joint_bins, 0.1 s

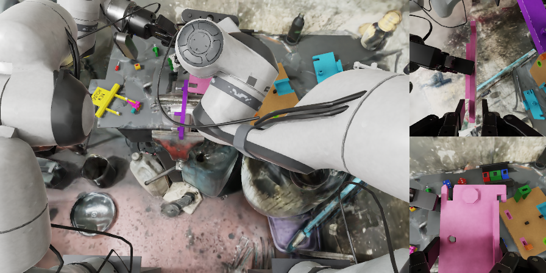R joints 32 0 0 -128 -37 150 68, 551 -2 288, 53 -3 -85, -13 -99 -5, 77. L joints -7 45 12 -79 -79 70 -127, 613 44 302, -37 -92 -11, 29 0 -96, 27. Camera 72 -2 922, 39 0 -92, 2 -100 1

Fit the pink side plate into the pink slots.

128 128 128 128 128 128 128 105 126 127 127 125 128 130 129 75
